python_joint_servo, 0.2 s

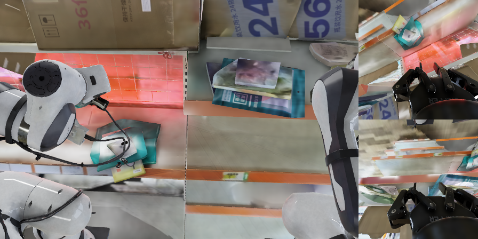R joints -7 -78 5 -150 5 96 -5, 239 -341 463, 40 -2 -92, 3 100 -1, 74. L joints -14 -83 -8 -171 6 123 2, 295 283 383, 60 4 -80, 30 91 28, 43. Camera -336 -5 1086, 63 4 -78, 7 -100 0
right.servo_j([-0.119, -1.360, 0.080, -2.618, 0.083, 1.675, -0.086])
right.gripper.move(0.074)
left.servo_j([-0.250, -1.444, -0.133, -2.979, 0.101, 2.146, 0.036])
left.gripper.move(0.043)

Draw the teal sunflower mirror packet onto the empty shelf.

right.servo_j([-0.118, -1.258, 0.158, -2.504, 0.135, 1.608, -0.006])
left.servo_j([-0.379, -1.492, -0.305, -2.991, 0.082, 2.138, 0.004])
